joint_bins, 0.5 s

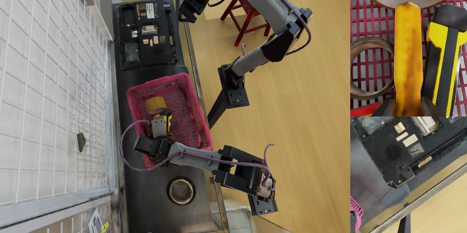R joints -50 73 89 -78 -7 -12, 193 -426 310, 39 -28 -88, -59 -81 -1, 89. L joints -28 122 79 -28 30 54, 360 -53 38, 1 -57 -82, -100 -5 2, 19. Camera 324 130 928, -4 -27 -96, -99 16 0

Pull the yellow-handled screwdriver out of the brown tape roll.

128 128 128 128 128 128 255 127 128 127 130 128 127 0
